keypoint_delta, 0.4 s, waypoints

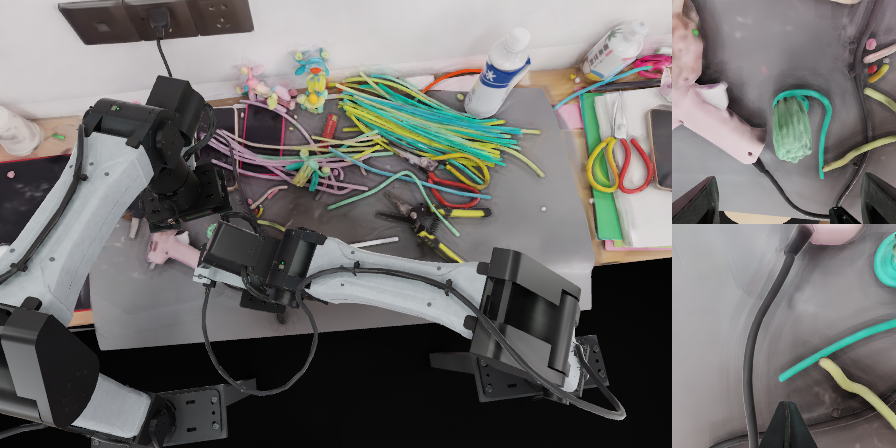R -128 744 111, -36 93 4, 14 1 99, 0. L -209 684 203, 3 100 -9, 96 0 29, 70. Camera 800, 0 96 27, 100 0 0

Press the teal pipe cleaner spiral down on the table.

R496494503494497501494497501 L500499500504501502496500499
